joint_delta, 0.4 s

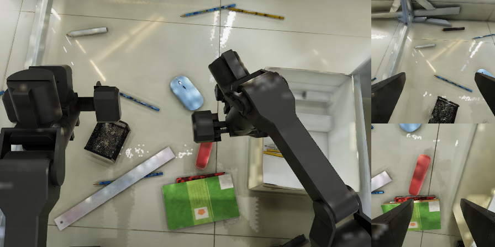R joints 27 100 93 -82 0 22, 286 -86 173, 1 1 -100, 9 -100 -1, 58. L joints 0 69 73 -45 0 0, 348 232 291, 76 1 -65, 1 -100 -1, 86. Camera 109 53 883, 27 -5 -96, -2 -100 5

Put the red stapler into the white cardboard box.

R538595448595464713502 L500500500500500500501
